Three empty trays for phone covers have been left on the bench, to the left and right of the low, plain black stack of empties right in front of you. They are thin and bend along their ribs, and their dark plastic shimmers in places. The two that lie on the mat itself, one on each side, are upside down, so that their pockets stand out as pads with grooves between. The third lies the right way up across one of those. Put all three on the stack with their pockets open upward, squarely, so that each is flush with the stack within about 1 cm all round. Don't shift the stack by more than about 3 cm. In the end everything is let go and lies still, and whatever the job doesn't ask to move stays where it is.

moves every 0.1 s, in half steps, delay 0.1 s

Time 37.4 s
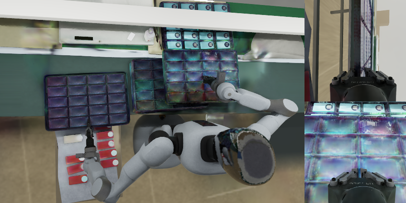C580 R629806315497588547600500506010e720739263 L443839243487526596498403526024e484738157

R366510466
R373508472502494498491
R381506479504494496491
R393506481502496496491e353420607
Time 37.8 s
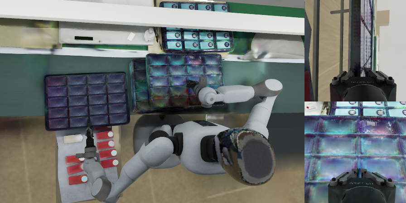C580 R602808308495589546600502507010e696734288 L443840243487526596498403526024e484738156

R403504484e361434577
R430510494
R450518495
R478528499e457482513
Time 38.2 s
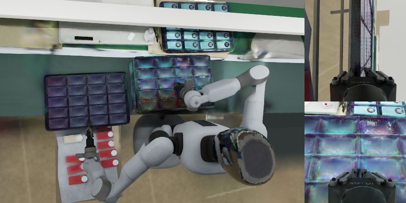C580 R586810305495588547600501508010e675725301 L443840243487526596498403526024e484738156

R494534500e471470512
R505518508
R506506506
R502500504
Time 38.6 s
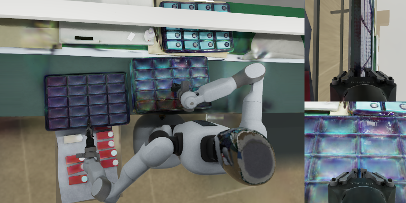C580 R585814304496588547600501508010e670723302 L443840243487526596498403526024e484738156

hold
R502500504
R502502504
hold
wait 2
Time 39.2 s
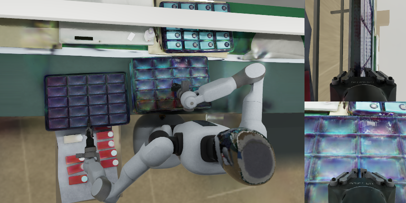C580 R586814305496588547600500508010e670723302 L443840243487526596498403526024e484736156

hold
R500514502 L500480500
R500530504 L500460502
R502542502e484498503 L498424508
R502544498e480496505 L497398516
R502536502 L497384522506502502479
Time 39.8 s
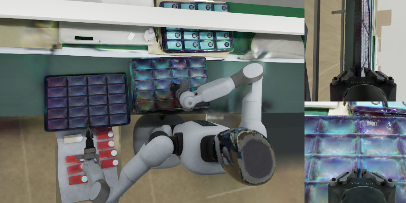C580 R585821305495588547600501509010e669724302 L444828242488528595498404528019e483725154

R502534500 L497384522506502504483e505410482
R502520498500500500517 L491382523503502516486e517414479
R502508498500500500517 L486380525504502528489
R500502498500500500513 L482378533508504539489
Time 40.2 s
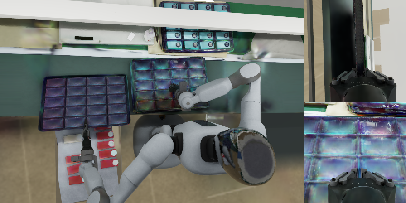C580 R585825306495588547600500509022e667725303 L442808243486529595509405530012e484707150

Re490486503 L480382537507506545489
R500482500e494474506 L478386533505504544490
R502460506 L478386533505504544490
R507442510500500500506 L482390531505506544490
